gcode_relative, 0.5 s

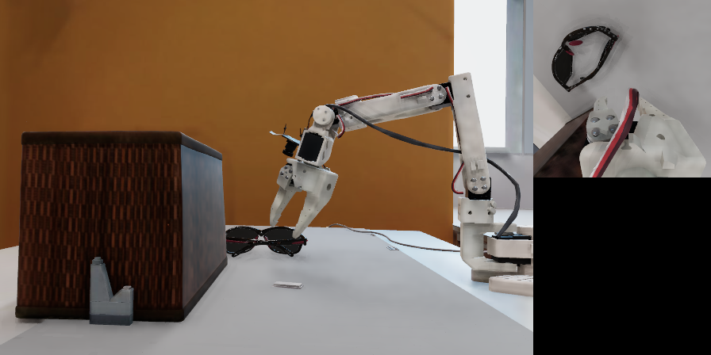R 259 -69 57, 31 -9 -95, -78 54 -31, 33. Camera 233 565 112, 9 -100 1, -100 -8 2

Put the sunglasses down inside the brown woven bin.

G91 G1 X-5.7 Y-65.5 Z22.4 A14.1 B-5.3 C-47.7 S38.0
